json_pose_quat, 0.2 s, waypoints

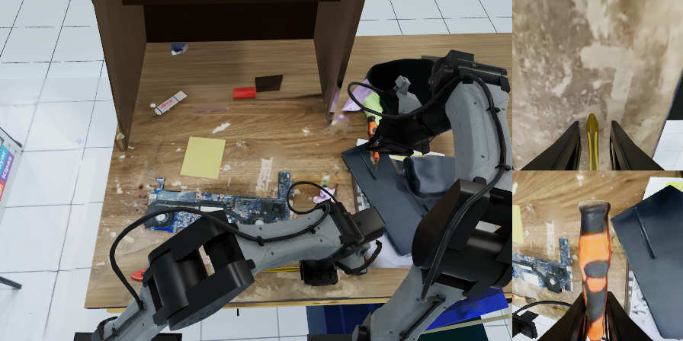R 380 -263 174, 17 40 -90, -2 -91 -41, 18. L 169 -139 13, -2 2 -100, -100 -5 2, 28. Camera -15 -12 787, 48 -1 -88, 1 -100 1
{"right": {"position": [0.380, -0.263, 0.174], "rotation": [0.207, -0.975, 0.028, -0.081], "gripper": 0.018}, "left": {"position": [0.169, -0.139, 0.013], "rotation": [0.003, -0.725, 0.688, 0.014], "gripper": 0.028}}

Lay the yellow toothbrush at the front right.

{"right": {"rotation": [0.207, -0.974, 0.028, -0.082], "gripper": 0.000}, "left": {"position": [0.173, -0.144, 0.022], "rotation": [0.007, -0.725, 0.688, 0.005], "gripper": 0.034}}
